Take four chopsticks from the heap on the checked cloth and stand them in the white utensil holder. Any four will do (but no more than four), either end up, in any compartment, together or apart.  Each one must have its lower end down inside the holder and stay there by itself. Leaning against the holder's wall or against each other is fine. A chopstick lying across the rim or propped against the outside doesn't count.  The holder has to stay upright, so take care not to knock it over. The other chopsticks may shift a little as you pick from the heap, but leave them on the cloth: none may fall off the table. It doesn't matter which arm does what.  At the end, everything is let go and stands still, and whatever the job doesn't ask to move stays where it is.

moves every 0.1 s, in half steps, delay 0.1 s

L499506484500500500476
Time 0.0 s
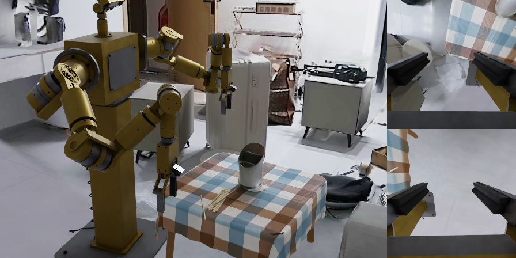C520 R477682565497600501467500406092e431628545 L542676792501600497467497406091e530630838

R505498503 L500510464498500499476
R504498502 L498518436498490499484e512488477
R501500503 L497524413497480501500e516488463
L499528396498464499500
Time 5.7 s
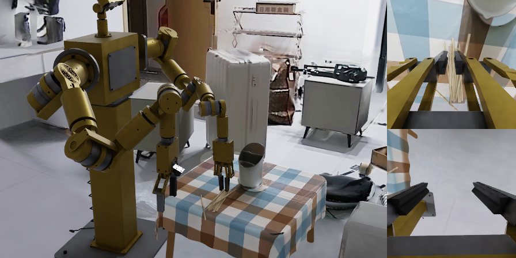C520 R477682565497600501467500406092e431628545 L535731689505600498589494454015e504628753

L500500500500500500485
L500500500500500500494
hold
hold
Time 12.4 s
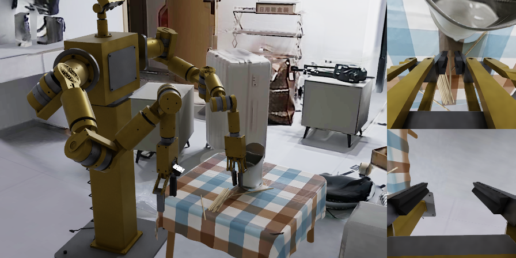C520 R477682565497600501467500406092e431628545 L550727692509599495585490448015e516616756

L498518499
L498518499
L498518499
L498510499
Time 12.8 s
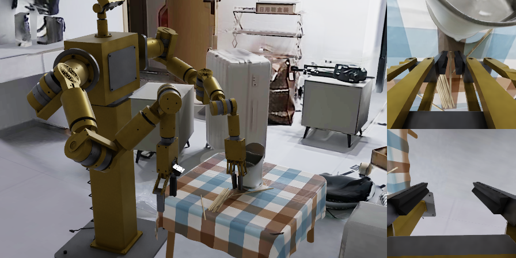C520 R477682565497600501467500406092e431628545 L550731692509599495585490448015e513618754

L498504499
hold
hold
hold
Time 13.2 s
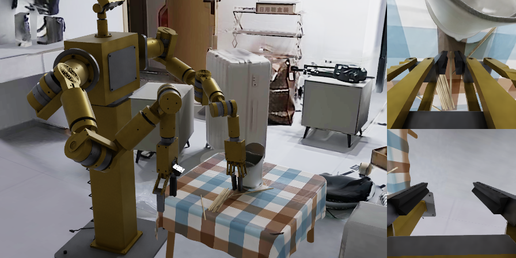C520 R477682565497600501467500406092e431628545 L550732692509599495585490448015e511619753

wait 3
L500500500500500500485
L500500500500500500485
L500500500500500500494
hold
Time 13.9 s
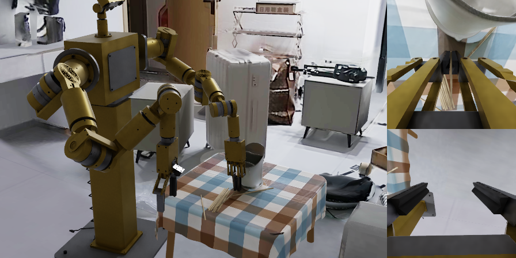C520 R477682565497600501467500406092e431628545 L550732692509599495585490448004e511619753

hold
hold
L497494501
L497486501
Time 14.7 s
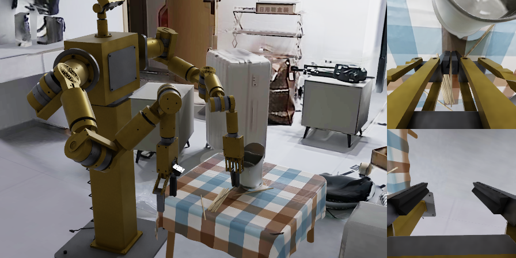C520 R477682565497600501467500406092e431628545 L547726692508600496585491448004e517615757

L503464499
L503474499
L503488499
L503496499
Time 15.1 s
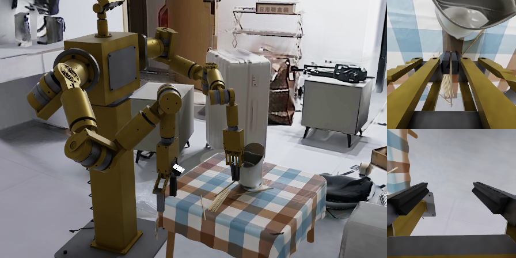C520 R477682565497600501467500406092e431628545 L547719692508600496585491448004e520611759

hold
hold
L504488502504504496497
L504478500508508493497
L506458496513518487497
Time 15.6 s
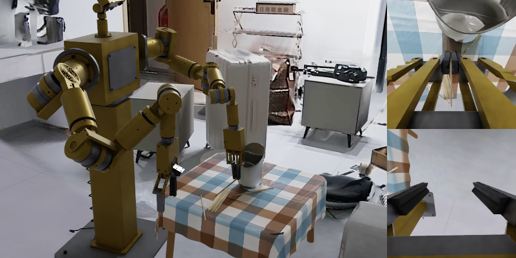C520 R477682565497600501467500406092e431628545 L548718692509600497585490447004e520610759

L509442496516524481497
L520420492522530475497
L530406495528536471497
L537396489526536471497
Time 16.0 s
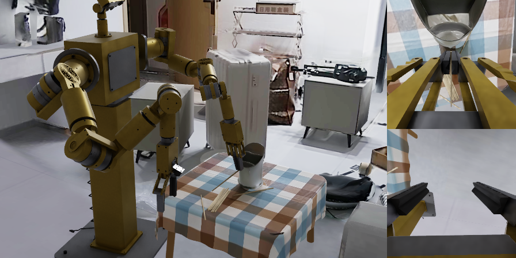C520 R477682565497600501467500406092e431628545 L552704693525596509569489429003e512603749

L542394488526536471498
L550394489527536469500
L550396489526536471500
L552400490528536471500
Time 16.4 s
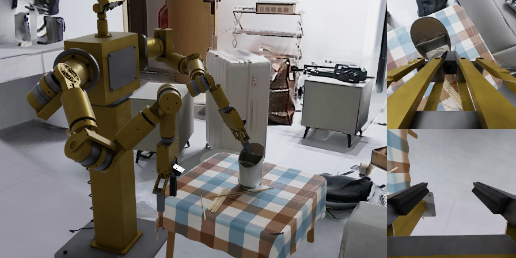C520 R477682565497600501467500406092e431628545 L563682692550585518544493411000e501597740

L500500500500500500500
L500500500500500500500
L517474502511512492500
L508486497
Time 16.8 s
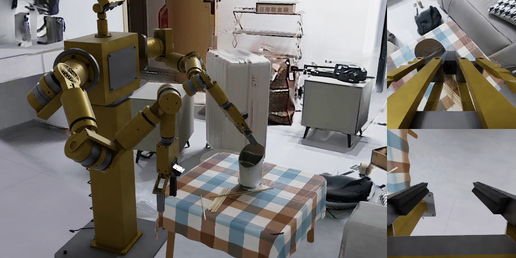C520 R477682565497600501467500406092e431628545 L567675692558579519534498406000e499595739

hold
hold
hold
hold
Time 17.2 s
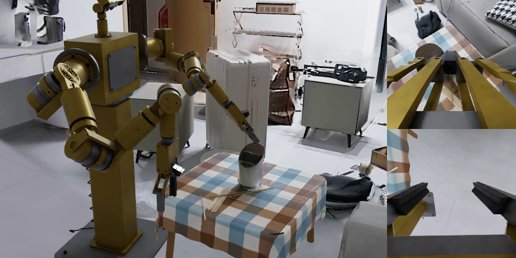C520 R477682565497600501467500406092e431628545 L568673692559578519534498406000e498594739

L495502497504508504540
L488504496509516509540
L483506494516528513535
L476510490521540517516
L464516486526550520500
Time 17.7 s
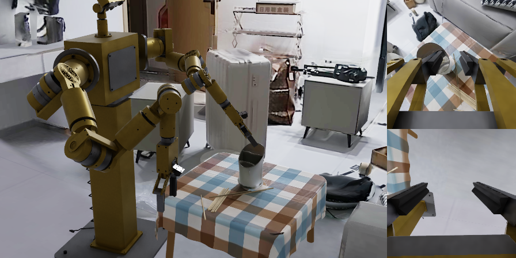C520 R477682565497600501467500406092e431628545 L564675690556581517516510402040e500593740

L458518486529558523500
L453524483527562522500
L453526483527564522500
L450530484525564522500
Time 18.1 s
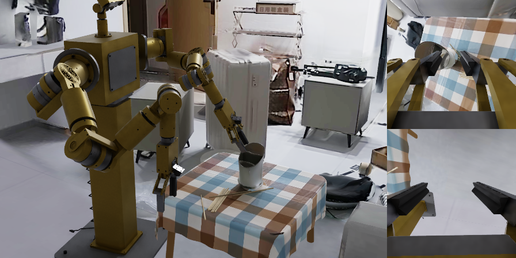C520 R477682565497600501467500406092e431628545 L554680687548587512467530411042e504591742

L447534480523564521500
L446538482522566518500
L446538482521566517500
L447542485518568518500
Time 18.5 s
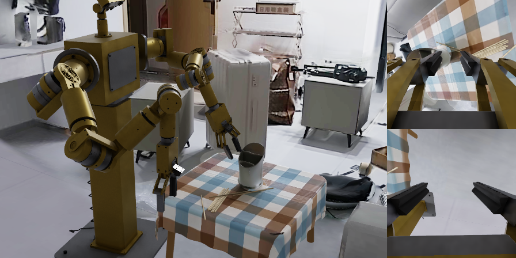C520 R477682565497600501467500406092e431628545 L543687682539592506423536447042e506591743

L450544484516568517500
L452546485515570514500
L452546485513570513500
L457548487512570513500
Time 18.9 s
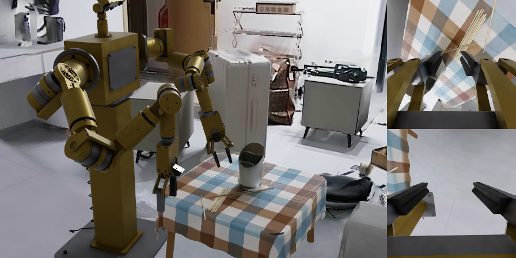C520 R477682565497600501467500406092e431628545 L532696678529596499404529501042e508595745

L460548486509568513500
L464548491508570511500
L469550491506570510500
L474550494504572509500
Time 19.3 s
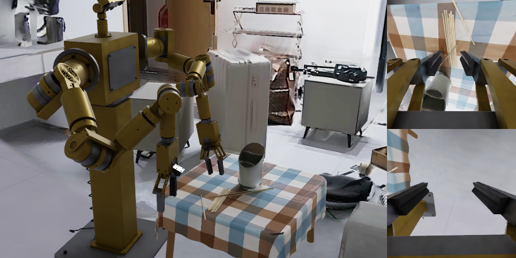C520 R477682565497600501467500406092e431628545 L523706675518598493418519555042e510600747

L480550495503570508500
L488544496501560507500e510540516
L494538499499552506500e508536515
L495540502498530504500
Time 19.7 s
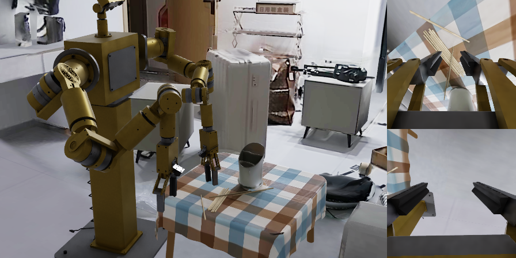C520 R477682565497600501467500406092e431628545 L519715673507599488457514589042e512607750

L500542500500510500500
L499534502
L499526502
L498514499
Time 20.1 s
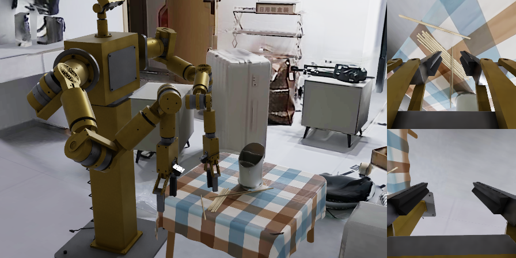C520 R477682565497600501467500406092e431628545 L520723673505599487465514593042e511611751

hold
hold
hold
hold
L495508497499500502474
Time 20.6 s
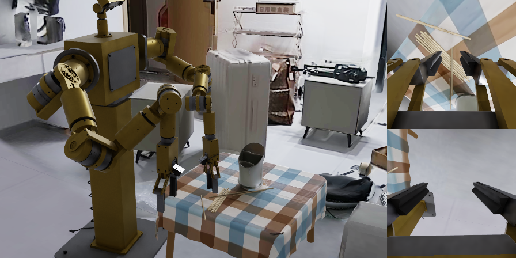C520 R477682565497600501467500406092e431628545 L520724673505599487465514593042e510613750

L491518495499500502474
L492522498502498501483
L496520500
L498518499
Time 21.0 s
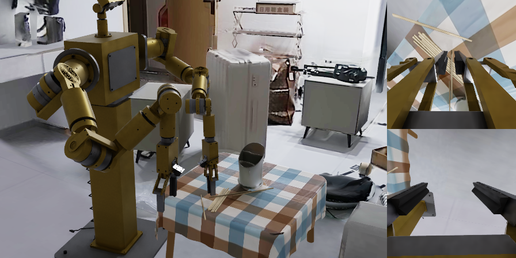C520 R477682565497600501467500406092e431628545 L519727672504599487464513592015e508615749

L498520499
L500518500
L498518499
L498510499
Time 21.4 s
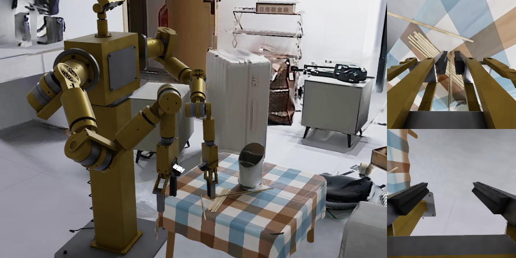C520 R477682565497600501467500406092e431628545 L519731672504599488464513592015e505617748

L497504501
hold
hold
L501500498500500500485
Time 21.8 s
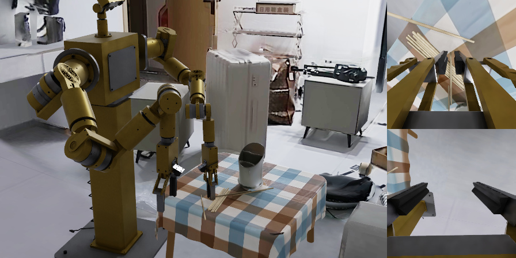C520 R477682565497600501467500406092e431628545 L519732672504599488464513592015e504618747

L500500500500500500485
L500500500500500500494e507500504
hold
hold
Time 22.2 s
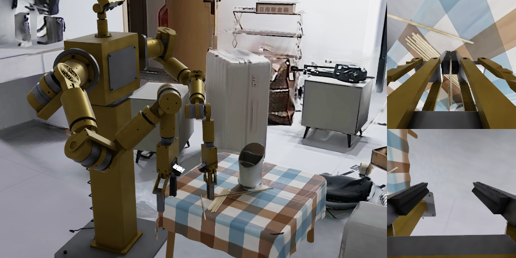C520 R477682565497600501467500406092e431628545 L519732672504599488464513593003e504618747

hold
L500492500
L500484500
L500468500
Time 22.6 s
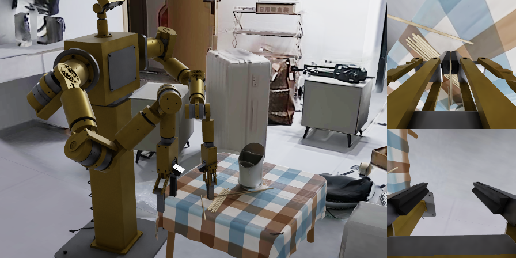C520 R477682565497600501467500406092e431628545 L518731672504599488465513593003e504617747

L503456504
L503452504
L504454502
L504464500
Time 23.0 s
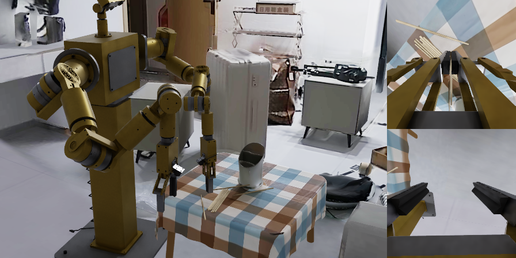C520 R477682565497600501467500406092e431628545 L517723673504599488465513593003e509612749

L503476499
L503488499
hold
hold
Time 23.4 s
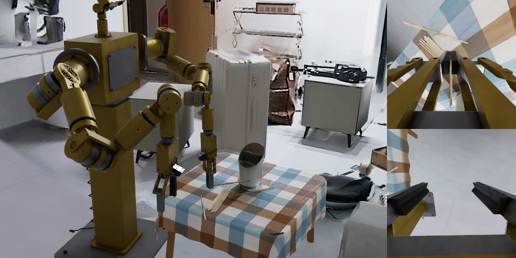C520 R477682565497600501467500406092e431628545 L518719673504599488465513593003e512609750

hold
L500484500
L502468501
L513440500
L520420501
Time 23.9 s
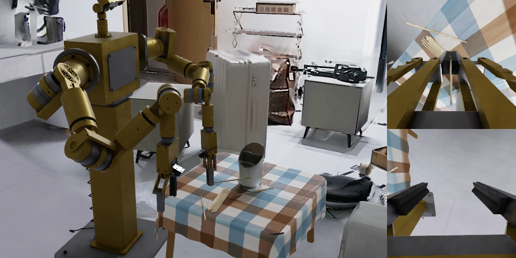C520 R477682565497600501467500406092e431628545 L518714673504599488465513593003e514606751

L538402501491488500498
L552390504483474503498
L569388510478460504498
L575392511472450506498
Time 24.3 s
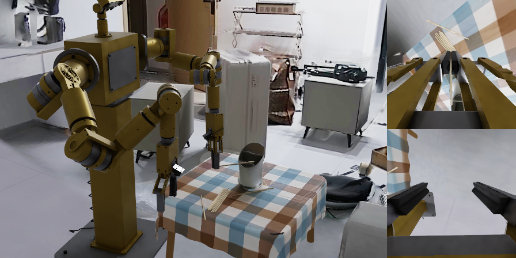C520 R477682565497600501467500406092e431628545 L525694674504598481451519585003e523596759

L580398514472450506498
L588402517472450506498e550488588
L592406517472450506498e542498586
L591414519471450508498
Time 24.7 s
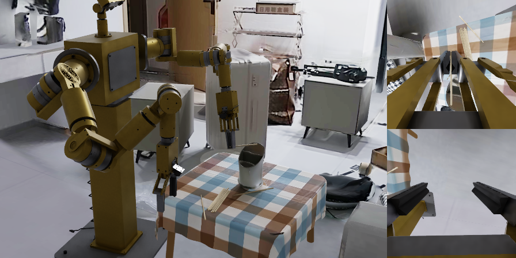C520 R477682565497600501467500406092e431628545 L542672676511592463422531555003e535590777

L592422522472448506498
L596422524472448506498
L589430523472450506498
L588440524471448508498
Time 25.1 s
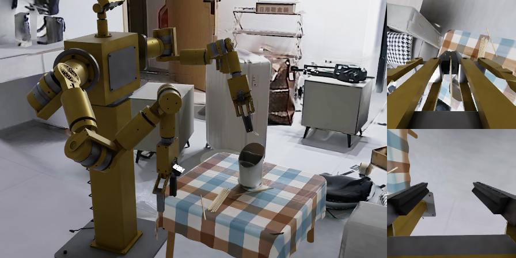C520 R477682565497600501467500406092e431628545 L561655680523584451406533512003e541590792

L580452523472448506498
L576458523472448506498
L561474522472450506498
L552488522472450506498
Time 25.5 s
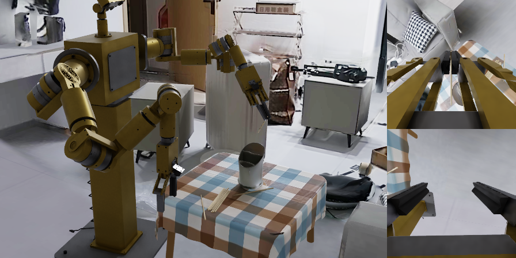C520 R477682565497600501467500406092e431628545 L578644683541574446409526466003e542592799

L537502521474452507498
L526516520474452507498
L511522514479460507498e491552478
L495530509486470506498e488548474
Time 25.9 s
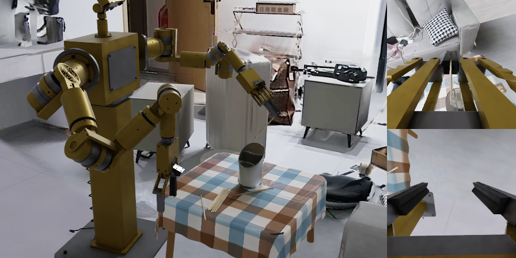C520 R477682565497600501467500406092e431628545 L588643689558565451429510430003e542600800

L492526503489480504498
L489520499495490502498
L493510501
L496504498
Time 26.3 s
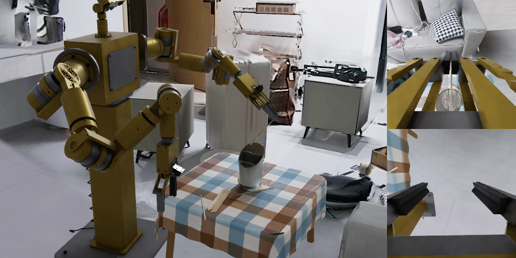C520 R477682565497600501467500406092e431628545 L587646690563563454440503420003e540606797

hold
hold
L497502501496500496498
L496504503492500489498
L493510505486502479498
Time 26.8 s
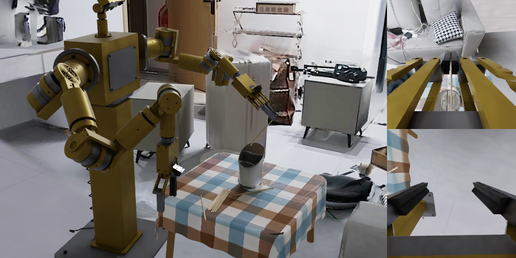C520 R477682565497600501467500406092e431628545 L586646689565559453440503420003e540609798

L494514508480502472498
L481552520490500484498
L475582528497500496498
L474586525e473566531
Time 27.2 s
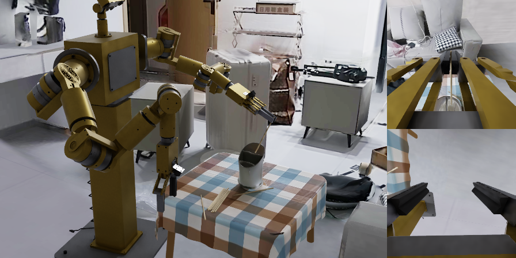C520 R477682565497600501467500406092e431628545 L584650691573543446440502420003e537621805

L475588528e470564528
L471590526
L473588527
L477576524
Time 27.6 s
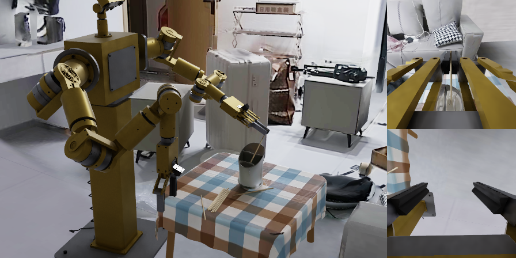C520 R477682565497600501467500406092e431628545 L579666695572543446439502421003e532633811

L480566521
L483550516
L487540513e478528512
L492526507e482522509
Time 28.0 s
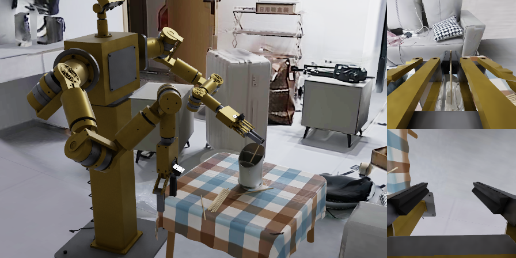C520 R477682565497600501467500406092e431628545 L575677699572543446439502421003e528638815

L495518506
L498508504
hold
hold
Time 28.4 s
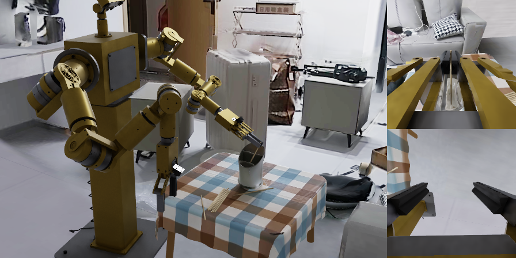C520 R477682565497600501467500406092e431628545 L574681700572544446439503421003e526641816

hold
L493498501500500500540
L487496504500500500540
L481500502506508496532
L478506500513516496513
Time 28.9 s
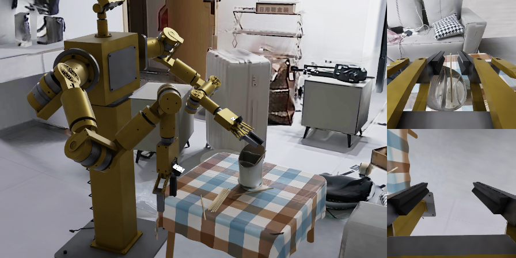C520 R477682565497600501467500406092e431628545 L572681701572544446439503421035e526641817

L479510498523526494500
L480508495530534490500
L481510493533540488500e523460525
L477518488539546486500e525456517
